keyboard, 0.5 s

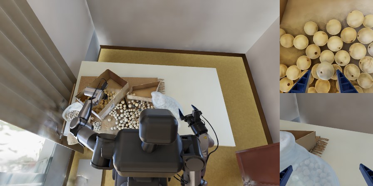R 356 1079 429, -27 28 92, 96 -2 29, 101. L -322 1240 602, 1 93 38, 94 13 -33, 38. Camera 1315, 1 89 46, 100 -1 0

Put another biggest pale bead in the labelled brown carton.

L> d28 r68 w7 i3 e14 j2 x1
